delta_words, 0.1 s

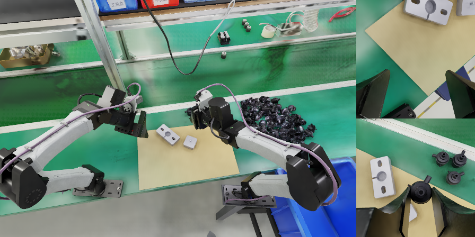R 65 700 470, -53 46 71, 82 6 57, 32. L -174 700 394, 49 82 29, 83 -35 -43, 86. Camera 840, -1 83 55, 100 1 0

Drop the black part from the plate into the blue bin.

R right 48 down 26 near 19 tipnear 8 cw 2 tipright 3 close 20 L open 1
